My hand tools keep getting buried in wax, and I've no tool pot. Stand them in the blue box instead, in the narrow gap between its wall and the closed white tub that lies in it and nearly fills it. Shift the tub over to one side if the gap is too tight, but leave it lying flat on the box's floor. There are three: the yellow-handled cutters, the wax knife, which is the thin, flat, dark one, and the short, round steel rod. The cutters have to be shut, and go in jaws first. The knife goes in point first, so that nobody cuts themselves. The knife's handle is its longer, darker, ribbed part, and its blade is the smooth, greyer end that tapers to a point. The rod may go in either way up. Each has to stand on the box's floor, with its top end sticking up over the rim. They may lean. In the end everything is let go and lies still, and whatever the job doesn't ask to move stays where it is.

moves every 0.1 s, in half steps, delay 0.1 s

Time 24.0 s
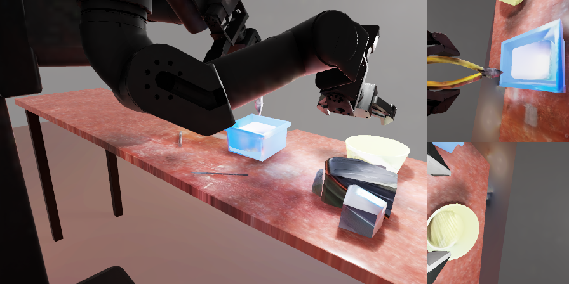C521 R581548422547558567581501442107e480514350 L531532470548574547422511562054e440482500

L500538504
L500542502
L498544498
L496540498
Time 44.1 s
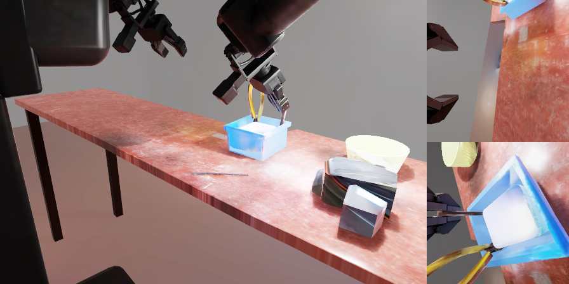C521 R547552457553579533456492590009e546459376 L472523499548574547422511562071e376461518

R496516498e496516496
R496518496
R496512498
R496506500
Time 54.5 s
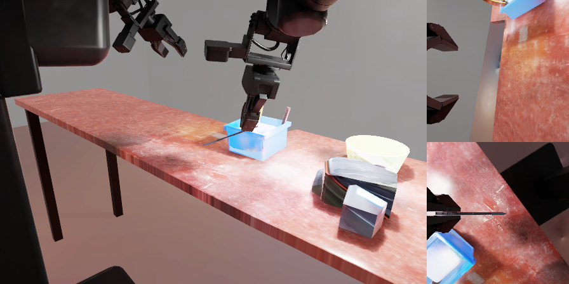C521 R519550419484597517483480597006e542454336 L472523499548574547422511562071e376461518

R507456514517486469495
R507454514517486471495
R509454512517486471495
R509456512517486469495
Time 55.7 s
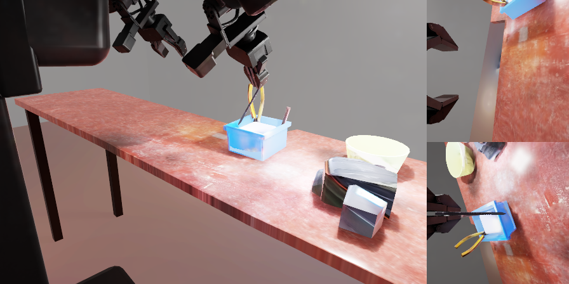C521 R526529428536574556437475573006e537453324 L472523499548574547422511562071e376461518

R510496508515488471495
R506500508515488471495
R506506506515488473495
R506512506513488477495e492524498
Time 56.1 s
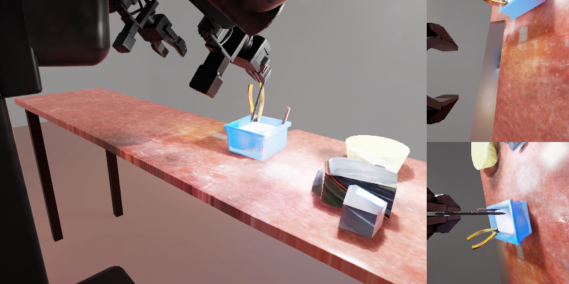C521 R528527430545557569425482564006e536456324 L472523499548574547422511562071e376461518

R504512502507492484495
R504510502507494484495
R506506508511492480495
R504510502507496488495
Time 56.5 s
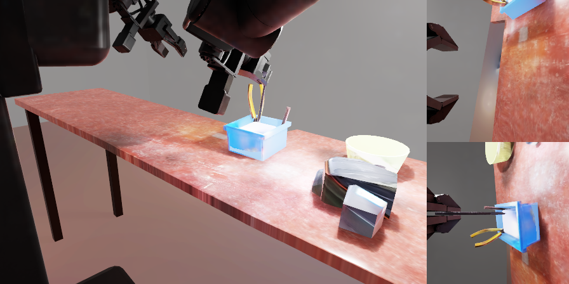C521 R529528432548545576419488558006e535459324 L472523499548574547422511562071e376461518

R502508500502498494495
R504504502504496494495
R504504502
R500504498
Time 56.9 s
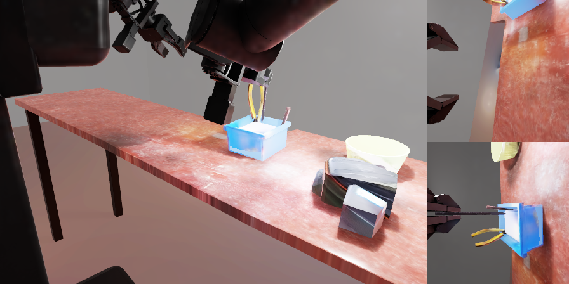C521 R530530432548541578418490556006e535461325 L472523499548574547422511562071e376461518

R498498500
hold
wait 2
R500504502
R502510502498500500495
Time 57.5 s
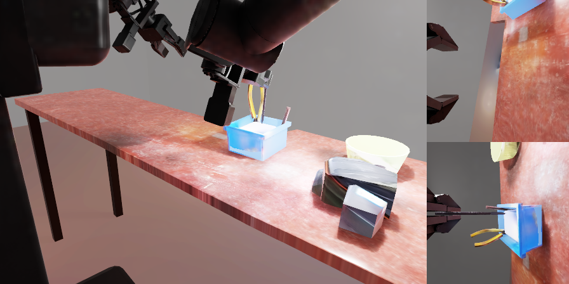C521 R530530432548541578418490556006e535461326 L472523499548574547422511562071e376461518

R502520500
R502526498496500498495
R500532498
R500534496
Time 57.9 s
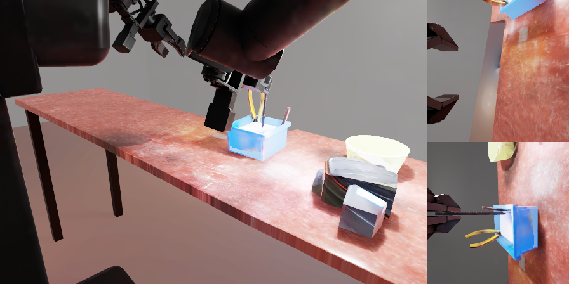C521 R530534432548542577417492556006e535463328 L472523499548574547422511562071e376461518

R500540498
R498544498
R496542500
R498540500
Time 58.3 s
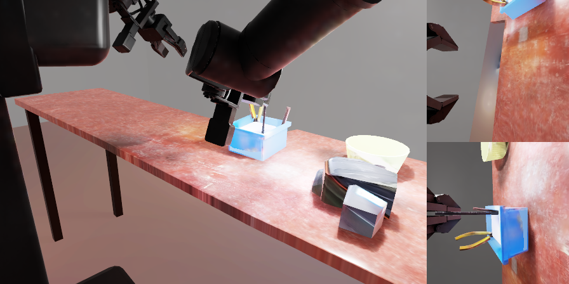C521 R530542432548542577418492556006e536468331 L472523499548574547422511562071e376461518

R498532502
R498526502
R498520502
R500518502
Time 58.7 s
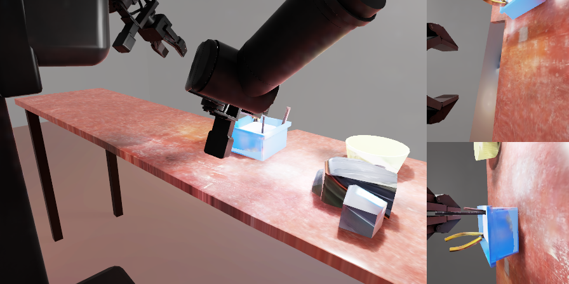C521 R530548432548543577418492556006e535471334 L472523499548574547422511562071e376461518

R500516502
R500512502
R500512502
R500514502
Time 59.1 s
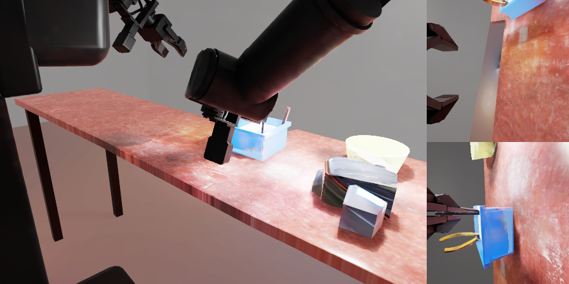C521 R530550432548543577418492556006e535473335 L472523499548574547422511562071e376461518

R500508502
hold
hold
hold
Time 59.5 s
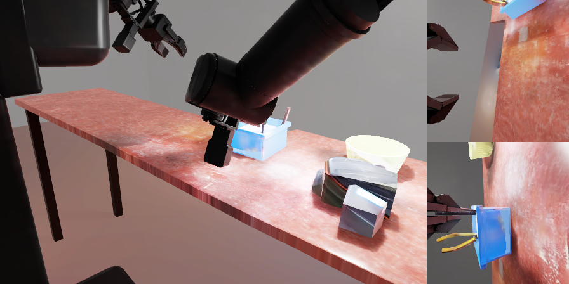C521 R530551433548543577418492556006e535474335 L472523499548574547422511562071e376461518

hold
R500500500500500500518
R500500500500500500518
R500500500500500500514
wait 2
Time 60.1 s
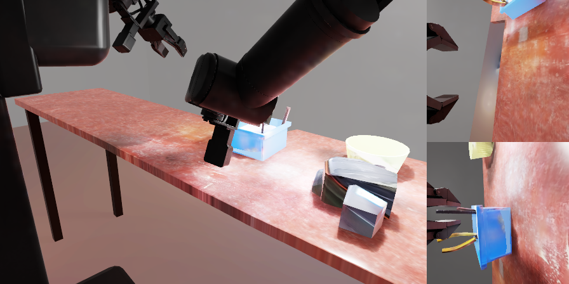C521 R530551433548543577418492556022e535473335 L472523499548574547422511562071e376461518

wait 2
R496496494
R491492486
R483480471
R478470463
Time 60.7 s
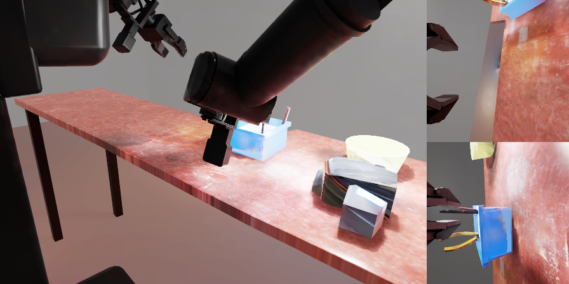C521 R528549430548542577417492556023e534471332 L472523499548574547422511562071e376461518

R472456455
R470446453
R476446461
R481450469
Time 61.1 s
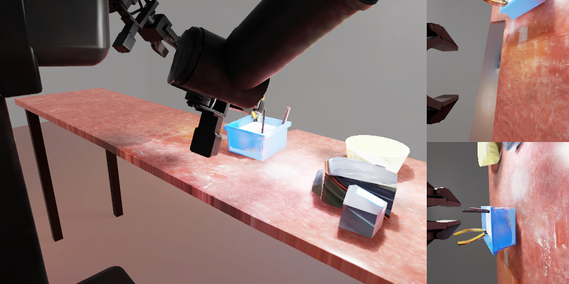C521 R522539421548543577417492556023e533465324 L472523499548574547422511562071e376461518

R489462479
R495474486
R498486494
R498496498
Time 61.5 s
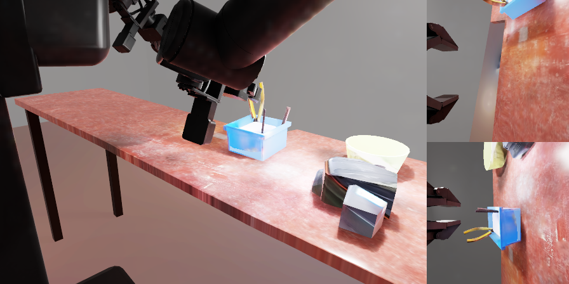C521 R521534418548543577418492556023e531460319 L472523499548574547422511562071e376461518

hold
hold
hold
hold
